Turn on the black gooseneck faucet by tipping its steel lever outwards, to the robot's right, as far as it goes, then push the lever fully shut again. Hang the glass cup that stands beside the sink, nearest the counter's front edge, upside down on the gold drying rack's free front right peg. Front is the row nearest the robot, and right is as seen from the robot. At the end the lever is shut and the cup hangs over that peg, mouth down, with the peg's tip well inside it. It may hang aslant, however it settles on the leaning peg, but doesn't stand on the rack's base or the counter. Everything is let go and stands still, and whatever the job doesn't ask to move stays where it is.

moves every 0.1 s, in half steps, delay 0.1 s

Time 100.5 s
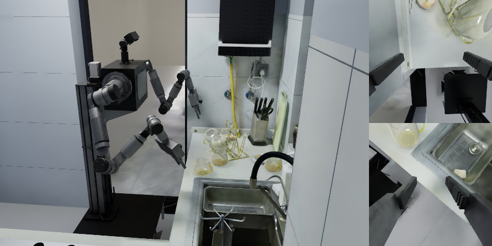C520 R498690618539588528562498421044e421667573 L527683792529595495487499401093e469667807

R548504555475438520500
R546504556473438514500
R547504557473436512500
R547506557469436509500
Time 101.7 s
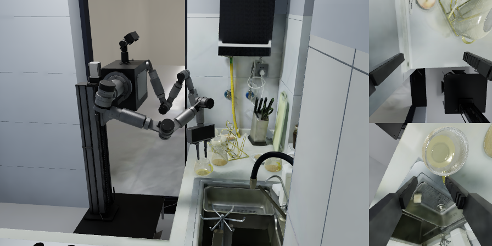C520 R526698655507599490581500559043e477642612 L527683792529595495487499401093e469667807

R522502526496474495500e494506536
R512500510497488499500e491512527
R503500503
hold
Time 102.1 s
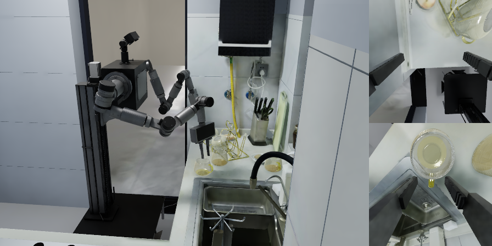C520 R530699660512599488569500573043e477641619 L527683792529595495487499401093e469667807

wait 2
R510506492
R516514486499502498500
R527522475499504498490
R537530467500504500490e491512505
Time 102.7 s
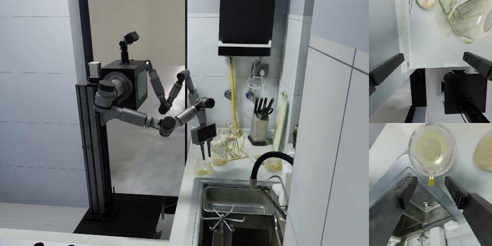C520 R533702658512599488570500572038e477642619 L527683792529595495487499401093e469667807

R530538472500504500492e487518511
R520546480500502500494
R513546489500500500495
R508544493
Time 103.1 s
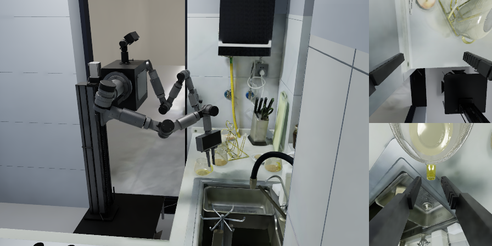C520 R539711652512599488571500570030e475644619 L527683792529595495487499401093e469667807

R504534494
R503522497e488514513
R502510499500500500471e490512512
R501504502500500500472
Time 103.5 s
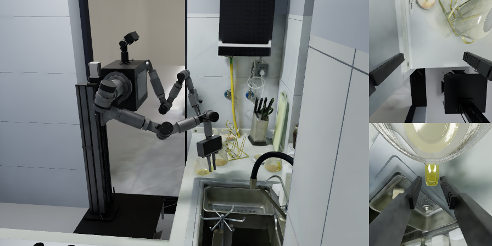C520 R539716651512598487571500570018e474646621 L527683792529595495487499401093e469667807

R502500499500500500483
R500500500500500500488
R500500500500500500488
R502500499500500500488
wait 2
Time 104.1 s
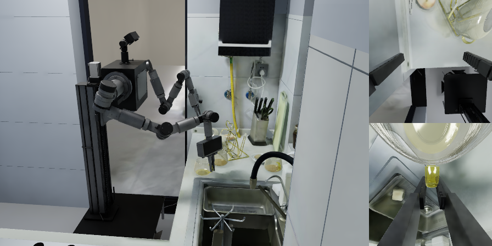C520 R539716652512599488571500570013e473647621 L527683792529595495487499401093e469667807

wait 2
R492494496502510499490
R486488492502518499490
R477494485501536502490
R471500479501554502490
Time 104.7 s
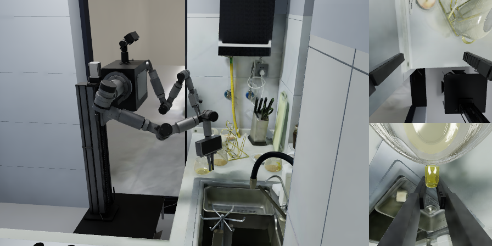C520 R537715650510599487582499558013e472648621 L527683792529595495487499401093e469667807

R465500481500558500490
R462500484500560500490e480520516
R460502491501560502490e479520523
R460502496499560503490
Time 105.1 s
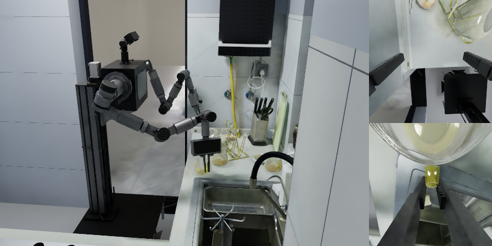C520 R529715646503599484599500514013e469651622 L527683792529595495487499401093e469667807

R460500500500560500490
R461500504500560500490
R461502510501560502490
R462500514500560500490
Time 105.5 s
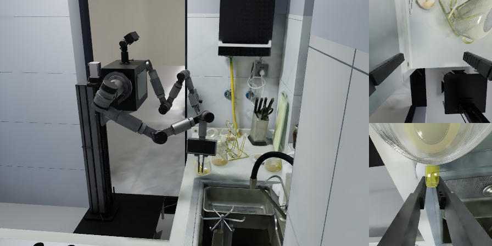C520 R520715647494599484594500467013e466654626 L527683792529595495487499401093e469667807

R464502518500558500490
R466504523501558502490
R481506513501532502490
R495510504
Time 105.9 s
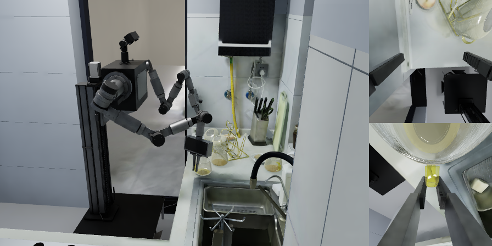C520 R514715650488599487575500434013e464655629 L527683792529595495487499401093e469667807

R500506500500500500523
R500500500500500500523
R500500500500500500516
hold
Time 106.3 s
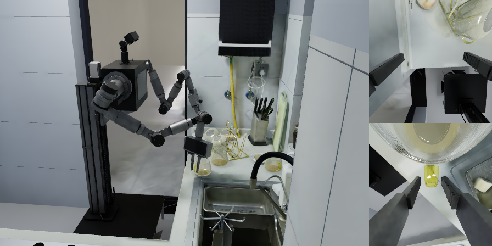C520 R513716650488599488575501434035e462657629 L527683792529595495487499401093e469667807

hold
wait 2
R500500500524500478500
R501500502548500457500
R496504495552502455500e370590441
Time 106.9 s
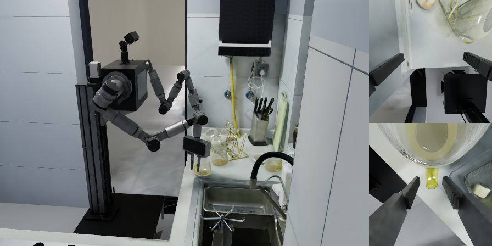C520 R514716652501600501576500435035e455662625 L527683792529595495487499401093e469667807

R497502497552502455500e359572454
R495502498554502455500
R495502498554502455500
R497500497552502455500
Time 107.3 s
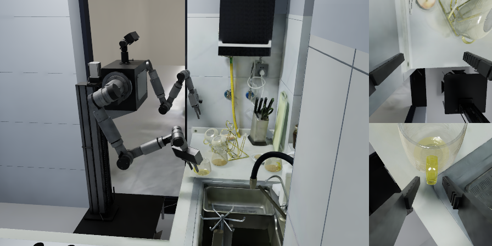C520 R515715652538581545576500434035e422677614 L527683792529595495487499401093e469667807

R495500498554502455500
R495498498554502457500
R494498496554502457500
R497496497556502456500
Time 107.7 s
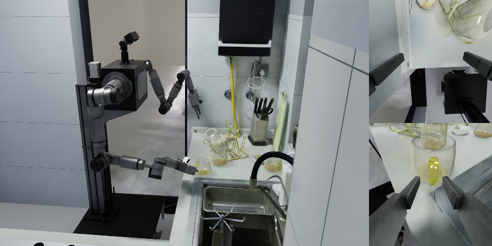C520 R515714652560538570576499435035e402679613 L527683792529595495487499401093e469667807

R499492496556502456500
R499496498532502476500
R503496497509502497500
hold
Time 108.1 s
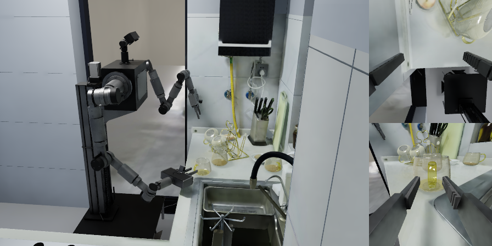C520 R514714651566508575575501434035e403679615 L527683792529595495487499401093e469667807

hold
hold
R506502504
R509506507498500501500
R506504504498500501465
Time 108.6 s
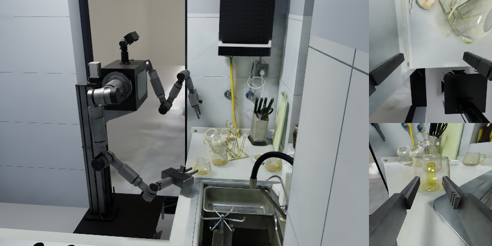C520 R515714652566508575575501434035e404679615 L527683792529595495487499401093e469667807

R502502499500500500465
R500500500500500500476
R500500500500500500488
R500500500500500500488
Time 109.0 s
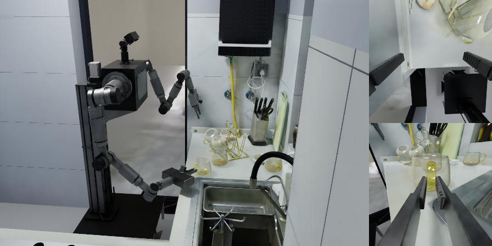C520 R515715652565509575575501434013e403679616 L527683792529595495487499401093e469667807

R500498500500500500488
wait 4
R499486498
R497472497
R493450494
R492434490
R490438461488510496490
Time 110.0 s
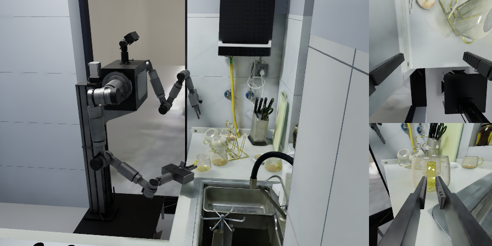C520 R515706651566509575575501434013e400678616 L527683792529595495487499401093e469667807

R491448435477520496490
R491460405466530495490
R490466385458536490490
R487468377456538491490
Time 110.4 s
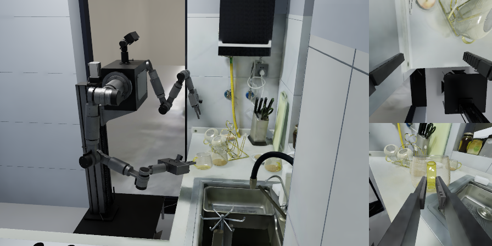C520 R513694631580521556559479422013e386676616 L527683792529595495487499401093e469667807

R489468376455538493490
R493470377456536495490
R498470377456534495490
R508470376454528498490
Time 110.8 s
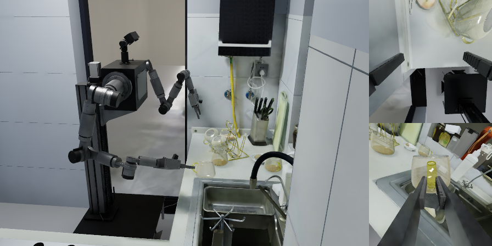C520 R512688603593531522536449422013e378673616 L527683792529595495487499401093e469667807

R514472376454524502490e508504463
R522472375453520505490e528510447
R528474374451516507490
R539476373452512513490
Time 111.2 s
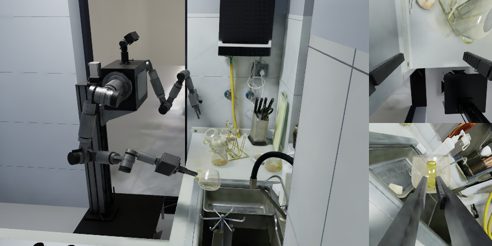C520 R516683576593538495527425440013e383674607 L527683792529595495487499401093e469667807

R545478373453508517490
R551476371451508518490
R551478371451508518490
R551476373453506517490e575482413
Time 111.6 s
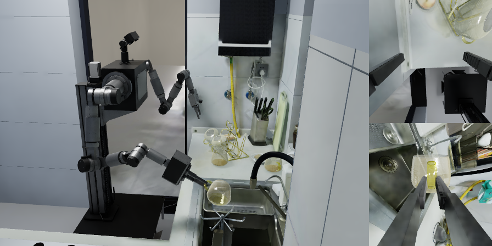C520 R526679548586545475536413468013e400675592 L527683792529595495487499401093e469667807

R552478374454506519490e570474417
R556484386459506517490
R562492401468504512490
R568508419479502508490
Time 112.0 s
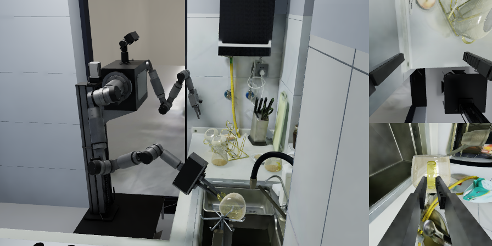C520 R538677524579545459547412493013e416670579 L527683792529595495487499401093e469667807

R574518434489502504490
R576524451
R575526460
R552518474
